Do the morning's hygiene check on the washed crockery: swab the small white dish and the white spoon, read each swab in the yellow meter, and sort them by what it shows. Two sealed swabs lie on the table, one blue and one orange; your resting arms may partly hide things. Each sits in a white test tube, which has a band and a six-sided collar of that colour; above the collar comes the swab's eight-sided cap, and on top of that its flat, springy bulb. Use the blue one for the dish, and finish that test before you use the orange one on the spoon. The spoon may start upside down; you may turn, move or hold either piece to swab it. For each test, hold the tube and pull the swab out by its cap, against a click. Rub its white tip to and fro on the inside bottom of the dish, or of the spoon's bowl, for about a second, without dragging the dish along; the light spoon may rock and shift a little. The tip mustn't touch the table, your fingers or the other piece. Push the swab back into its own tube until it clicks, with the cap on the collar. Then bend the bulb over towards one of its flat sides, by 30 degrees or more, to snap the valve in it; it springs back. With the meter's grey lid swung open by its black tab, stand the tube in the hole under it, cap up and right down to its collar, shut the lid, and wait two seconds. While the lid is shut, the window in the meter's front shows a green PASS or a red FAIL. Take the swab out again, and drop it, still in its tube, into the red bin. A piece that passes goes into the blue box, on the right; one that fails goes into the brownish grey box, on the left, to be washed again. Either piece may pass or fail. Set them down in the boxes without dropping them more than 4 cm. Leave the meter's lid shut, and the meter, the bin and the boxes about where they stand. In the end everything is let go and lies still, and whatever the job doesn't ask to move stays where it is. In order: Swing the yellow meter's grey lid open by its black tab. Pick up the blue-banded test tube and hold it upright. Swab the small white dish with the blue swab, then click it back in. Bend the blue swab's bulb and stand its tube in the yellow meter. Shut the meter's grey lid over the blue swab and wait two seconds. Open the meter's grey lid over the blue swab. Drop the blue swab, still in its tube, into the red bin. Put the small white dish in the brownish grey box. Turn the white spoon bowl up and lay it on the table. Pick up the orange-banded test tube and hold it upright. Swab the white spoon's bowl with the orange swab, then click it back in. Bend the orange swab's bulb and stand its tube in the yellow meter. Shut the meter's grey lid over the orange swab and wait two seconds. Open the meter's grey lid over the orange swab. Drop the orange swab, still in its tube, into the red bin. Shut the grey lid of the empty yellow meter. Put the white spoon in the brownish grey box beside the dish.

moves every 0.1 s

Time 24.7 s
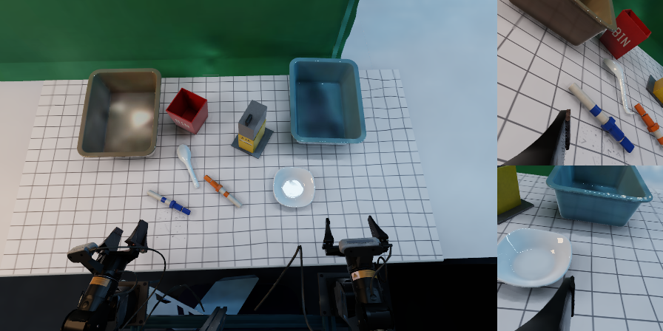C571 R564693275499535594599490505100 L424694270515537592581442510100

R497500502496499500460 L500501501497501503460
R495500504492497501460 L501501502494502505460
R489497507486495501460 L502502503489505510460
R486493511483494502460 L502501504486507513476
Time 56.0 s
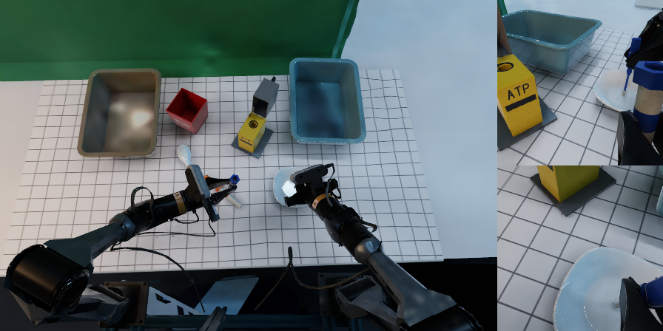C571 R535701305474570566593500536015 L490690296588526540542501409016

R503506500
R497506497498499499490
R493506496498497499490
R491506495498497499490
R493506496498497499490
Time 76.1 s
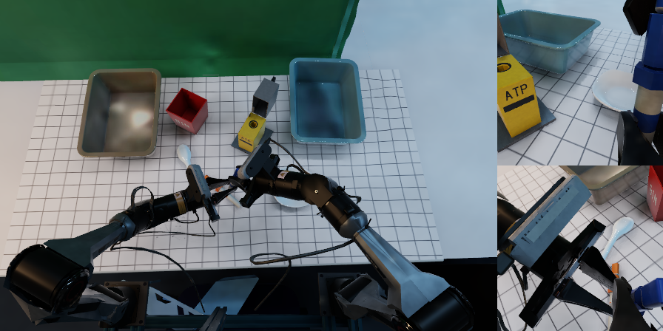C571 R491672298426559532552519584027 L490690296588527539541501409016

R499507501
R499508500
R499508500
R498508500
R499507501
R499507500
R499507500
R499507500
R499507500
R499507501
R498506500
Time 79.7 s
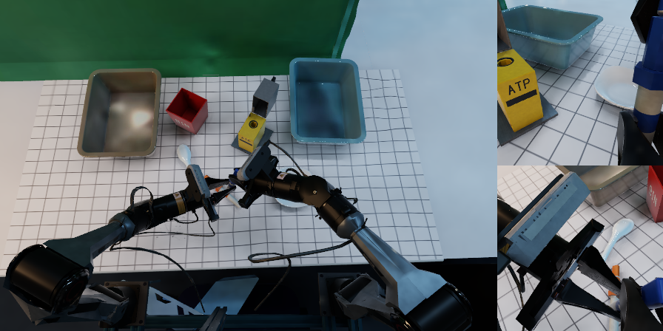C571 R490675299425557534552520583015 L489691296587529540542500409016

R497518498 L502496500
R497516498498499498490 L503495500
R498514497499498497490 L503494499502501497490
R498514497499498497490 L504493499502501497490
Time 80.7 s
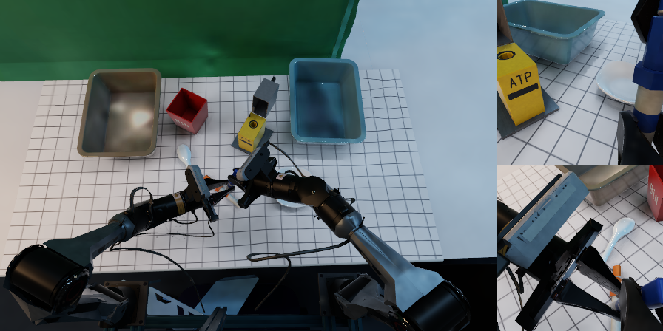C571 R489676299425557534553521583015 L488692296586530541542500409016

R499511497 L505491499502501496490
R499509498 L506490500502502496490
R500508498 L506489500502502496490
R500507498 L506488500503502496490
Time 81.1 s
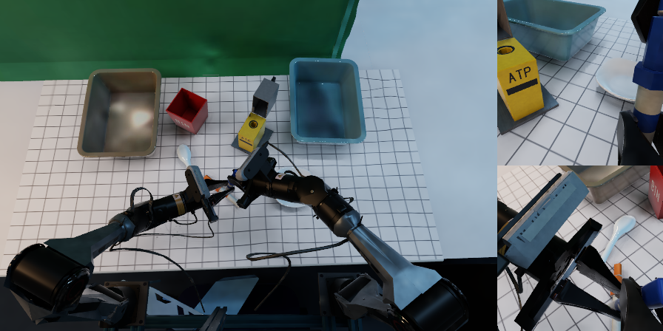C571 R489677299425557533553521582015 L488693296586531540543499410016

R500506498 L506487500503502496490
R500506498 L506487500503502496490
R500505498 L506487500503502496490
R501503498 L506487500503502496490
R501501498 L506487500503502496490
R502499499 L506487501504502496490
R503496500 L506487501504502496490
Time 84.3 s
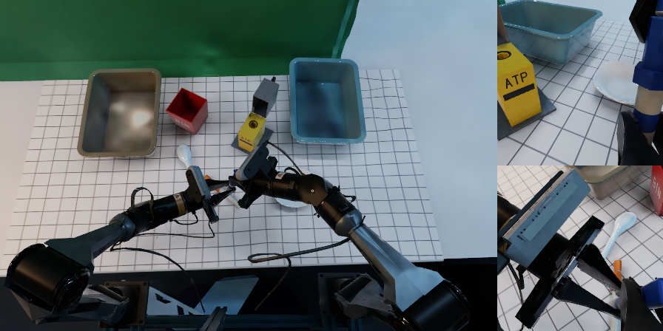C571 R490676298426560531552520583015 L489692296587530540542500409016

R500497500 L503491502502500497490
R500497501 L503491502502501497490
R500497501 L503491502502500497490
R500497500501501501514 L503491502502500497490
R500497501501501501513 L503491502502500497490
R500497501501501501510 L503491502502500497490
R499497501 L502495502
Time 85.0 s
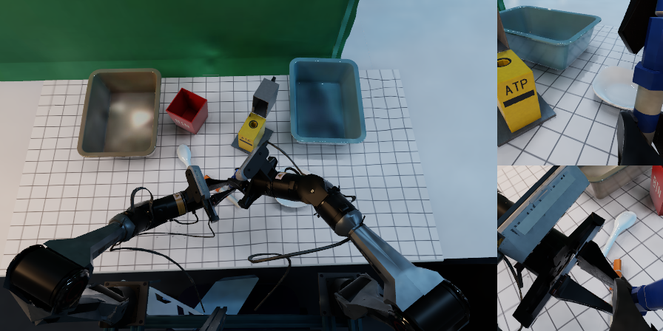C571 R490676298426560531552520583026 L490691296588528540541500409016

R499497501 L501497502
R500497500 L501497502
R502489501 L501497502
R503481501 L501497502
R505473503 L501498502
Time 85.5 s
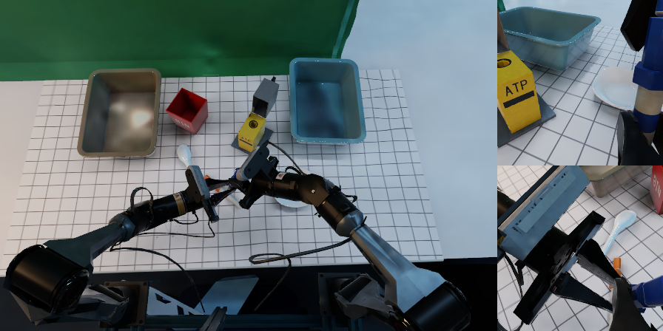C571 R490675298427561531551519584026 L490690296588528540541500409016

R505468504 L501498502
R504475503 L501498502
R502483502 L501498502
R500489502 L501498502
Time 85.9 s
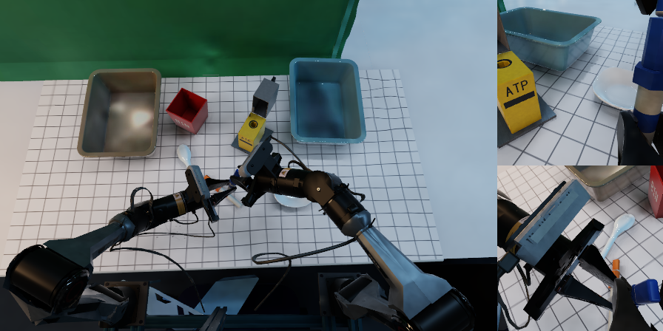C571 R492671298427561530551520584027 L490690296588527540541500409016

R500490503 L501498502
R499490503501501503500
R499490503501501503500
R499490503501501503500
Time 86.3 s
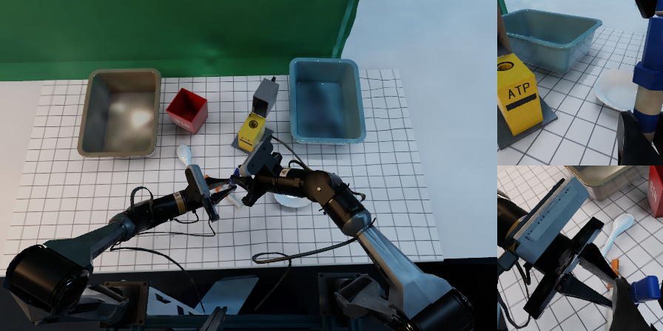C571 R492670298427561530551520584027 L490690296588527540542501409016

R499490503502501503500
R499490503502501503500
R498490503502502503500
R498490503501502503500
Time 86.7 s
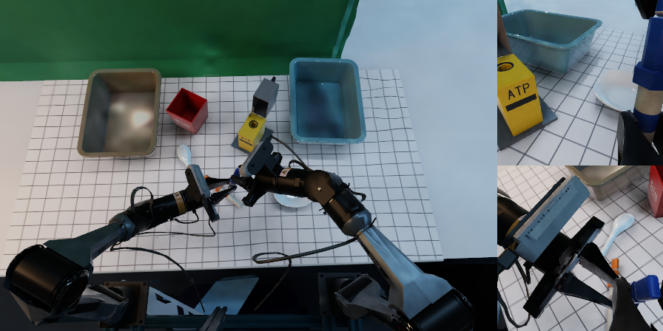C571 R492670298427561530551520584027 L490690296588527540542501409016

R498490503501502503500
R498490503501501503500
R498490503501501503500
R498490502501501503500
R498491503501502503500
R498491503501502503500
R498491503501502503500
R498491502501501503500
R498491502501501503500
R498491502501501503500
R498491502501502503500
R498491502501502503500
R498491502501501503500
R498491502501501503500
R499488502501501503500
R500485503501502503500
R500485503501502503500
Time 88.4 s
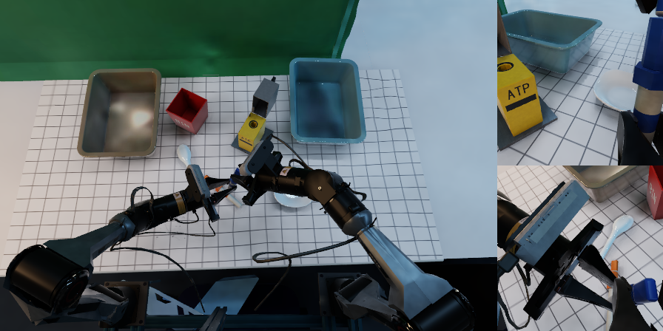C571 R492669299427561530551520584027 L490690296588527540542501409016

R500487503501502503500
R499488502501501502500
R499489503502501502500
R499489503502502503500
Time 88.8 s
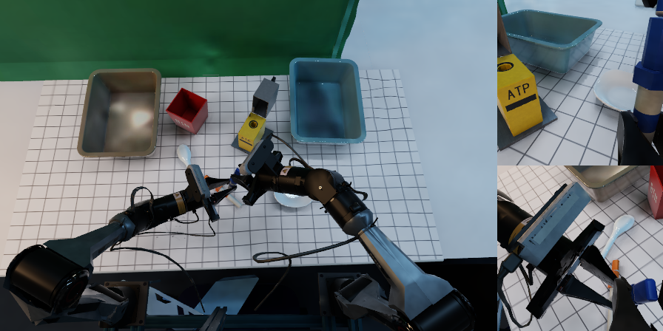C571 R492669298427561529550520584027 L490690296588527540542501409016

R499490503502502503500
R499490503502502503500
R499490503501502503500
R499490503501502503500
R499490503502502503500
R499490503502502503500
R499490503502502503500
R499491503501502503500
R499490503501502503500
R499490503502502503500
R499490503502502503500
R499490503502502503500
R499490503501502503500
R499490503502502503500
R499492503501502502500
R499492503501501502500
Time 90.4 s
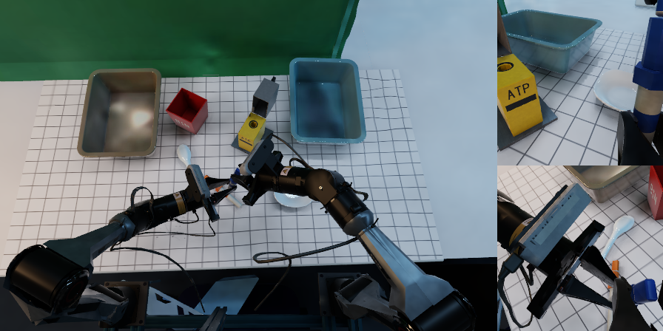C571 R492668298426561530550520584027 L490690296588527540542501409016

R499492503501502502500
R499492503502501502500
R499493502
R499493502
R499493502501501502473
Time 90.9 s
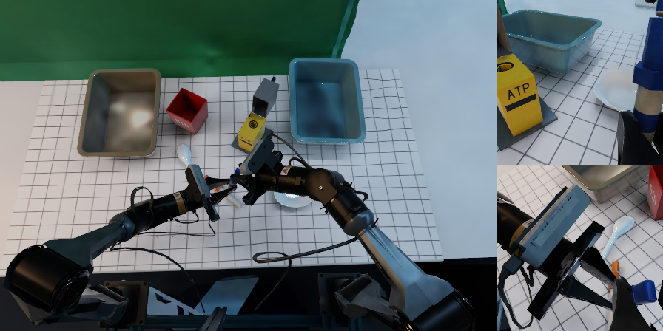C571 R492668298426561530551520584020 L490690296588527540542501409016

R499493503501501502473
R499493503501501502487
R499493502501501502493
R499493502501501502493
R499493502501501502493
R499493502
R499493502
R499497502
R498501502
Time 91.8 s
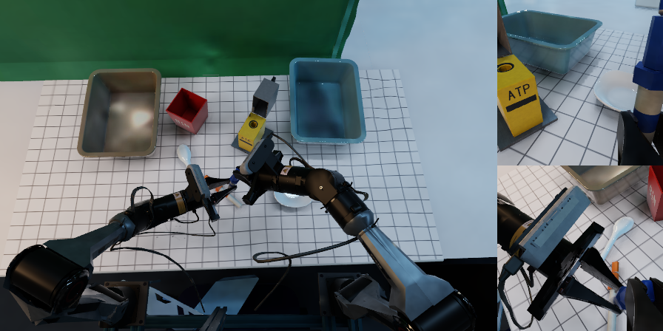C571 R492668299426560530551520584007 L490689296588526540542501409016

R497501500508502497493
R497500499514504492493
R497500499518505489493
R497500499519505487493 L500501498
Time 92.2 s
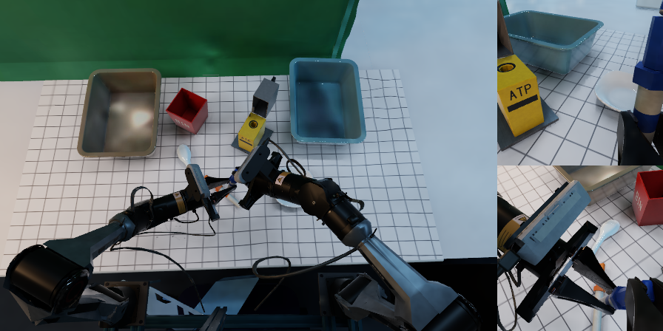C571 R492668298433561541554503584007 L490689297588526541542500409016

R497501499520505487493
R497501498521504487493
R497501498521504487494
R497502499521504487493
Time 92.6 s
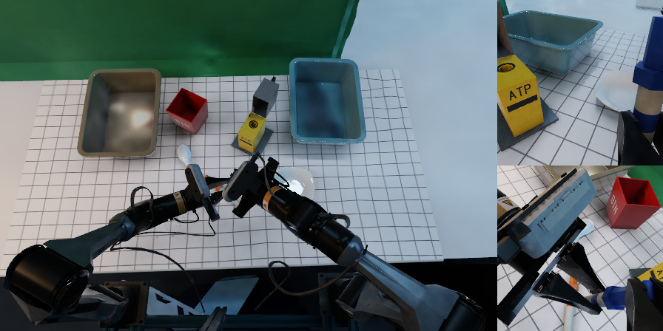C571 R491668297445560558557476579007 L490689297588526541542500409016

R497502499521503487493
R497502499521503487493
R497502499521503487493
R497503500521503486493
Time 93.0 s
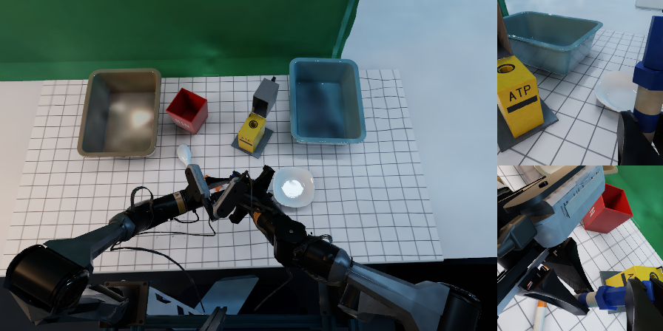C571 R491668296455551573554451568007 L490689297588526541542501409016

R498502501514502490493
R498502501508501494493
R497501501503500498493
R497502501
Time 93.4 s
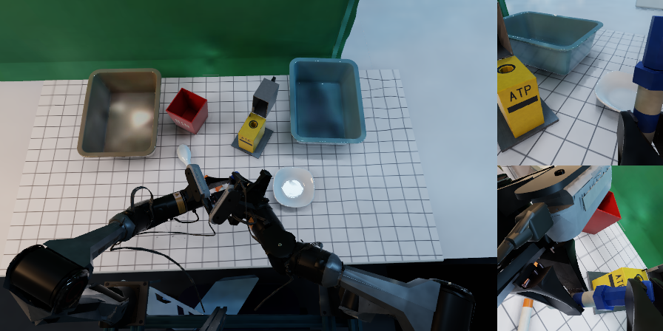C571 R490668296458547578552443563007 L490689297588526541542501409016

R498501502495498503493
R499500502489497508493
R499500502484495511493
R500498502482495513493
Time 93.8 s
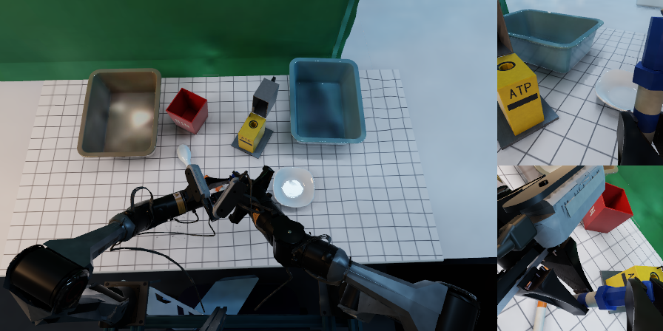C571 R491668297452553570555456571007 L490690297587527541542501409016

R500498502482495513493
R499498502482495513493
R499498502482495514493
R499498503482495514493
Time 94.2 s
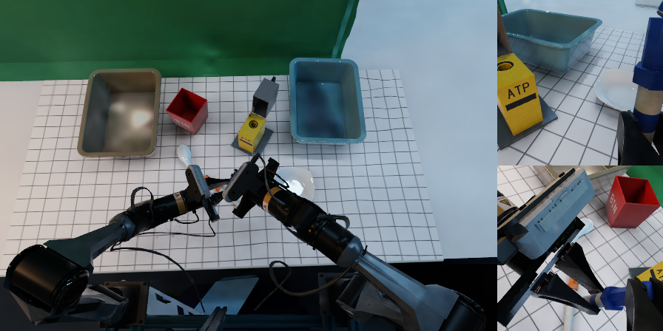C571 R491668297442560554557483580007 L490690296588527540542501409016

R499499503482495514493
R499499503482494514493
R498500504482494514493
R498501504482495514493
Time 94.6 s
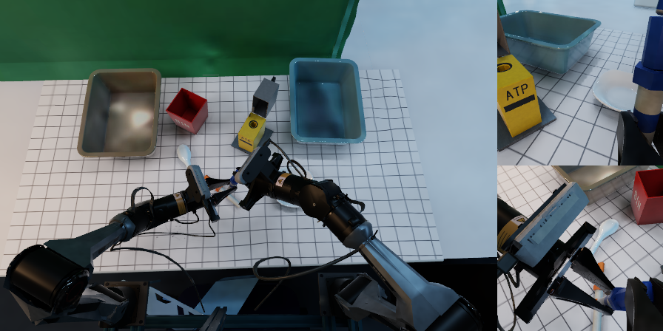C571 R492668298430561538554510584007 L490690296588526540541501409016

R498501503488496510493
R497500502494498505493
R497500502
R497501502
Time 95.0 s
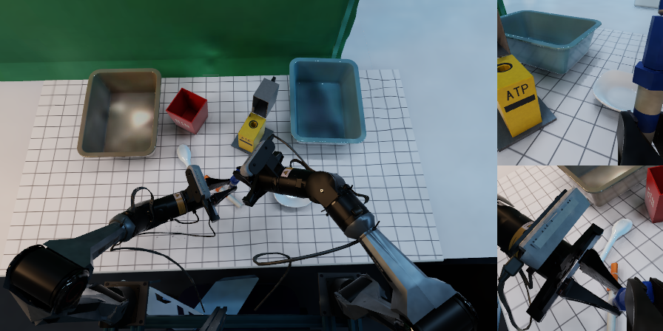C571 R492668298426560532551519584007 L490690296588526540541501409016

R498501502
R498501503
R498501503
R498501502
R498501502
R498501503
R498501502
R498501502
R498501503
R498501503
R498501502
R498501502
R498501503
R498501502
R498501502
R498501503
R498501502
R498501502
R498501502
R498501503
R498501502
R498501502
R498501502
R498501502 L500500500500500500540
R498501502 L500500500500500500540
R498501502 L500500500500500500531
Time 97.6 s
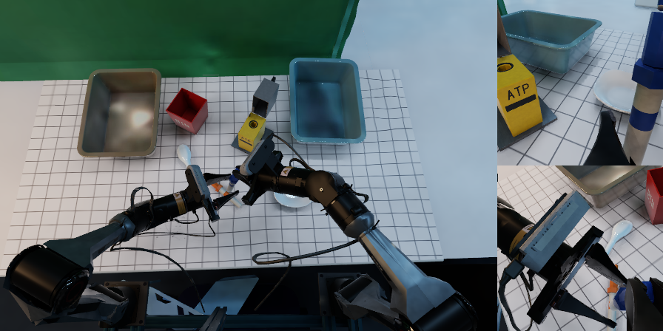C571 R492667299426559532551520583007 L490690296588526540541501409048

R499503501 L500500500500500500512
R500502500
hold
R500502500
R500502500
R500502500 L491498497
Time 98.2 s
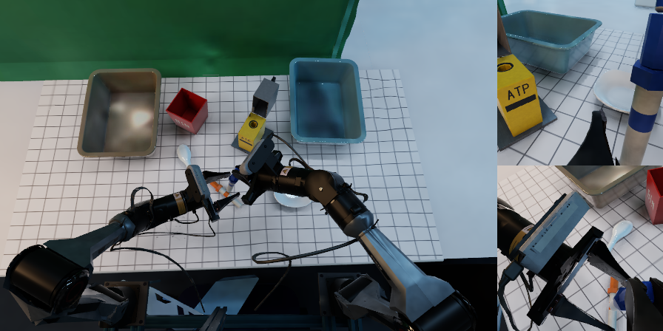C571 R492667299426559531551520583007 L490690296588526540541501409055

R500502500 L482495493
R500492503 L470486498500497498500
R501482505500501499493 L464477504501494495500
R504482519499505497493 L469471513502492493500
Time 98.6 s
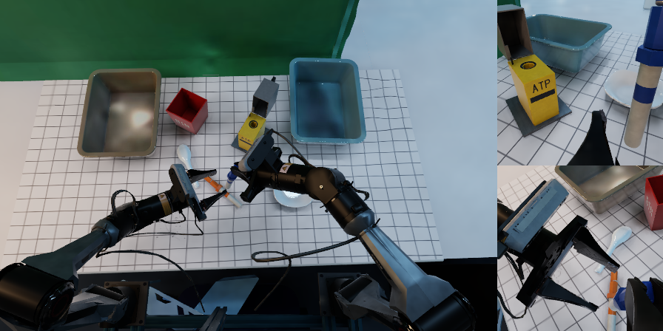C571 R491663300425558532552520583007 L480685297585525546547502412055

R508489531498508494493 L477471519503492493500
R510496538498510492493 L483473521503492493500
R511498541499511491493 L486475521503492493500
R511498542499512491493 L489476519503493493500
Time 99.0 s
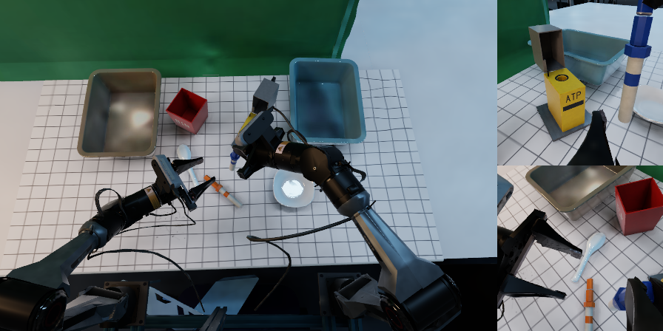C571 R492660313434563540561516577007 L474678304582519554555502417055

R511497542499512492493 L490477518503494493500
R512497542500513493493 L494482512502496495500
R512497543501514493493 L497487506501498496500
R513497542501514493493 L499491503501499497500
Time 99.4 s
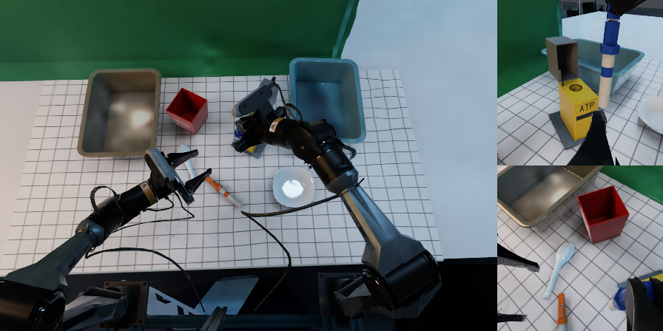C571 R494658327444567549572511568007 L472675307580516558558501419055

R515501539501515493493 L499493502
R516503533501514494493 L500493502
R516505527500512494493 L500494502
R514504522500510495493 L500494502
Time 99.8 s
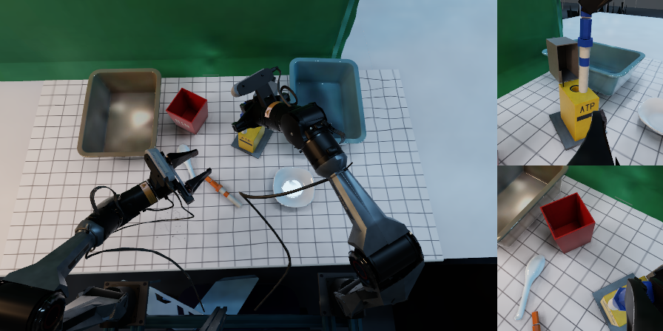C571 R497659338455570556581505558007 L472674307580516558559501419055

R512502516500508496493 L500494502
R511502514501507497493 L500494502
R511502512501506497493 L500495502
R511502511501505497493 L500494502
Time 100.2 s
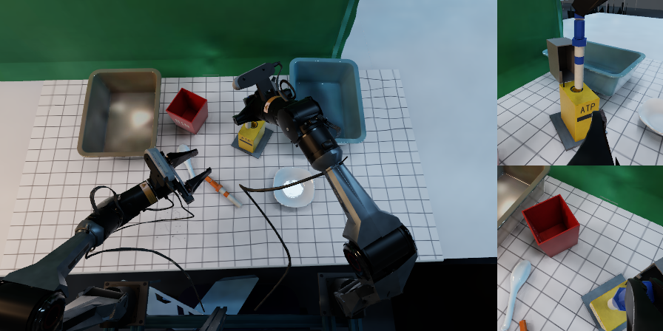C571 R499660342461571559585503553007 L471674307580515558559501419055

R510502510501505498493 L500495501
R510502510500505498493 L500495501
R509502510500505498493 L500495501
R509501509501505498493 L500496501
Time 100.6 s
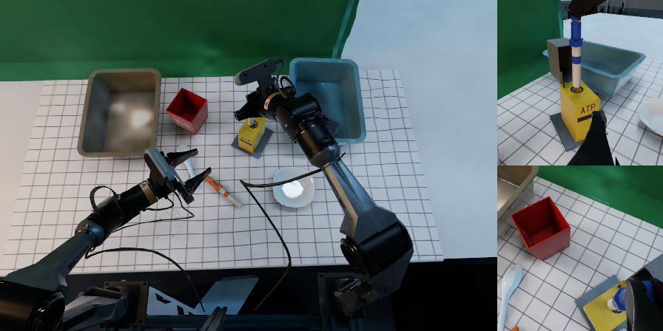C571 R500661345464571560587502549007 L471674307580515558559501419055

R507500506501504498493 L500496501
R506499504501502498493 L500496501
R505499502 L500496501
R504499501 L500496501
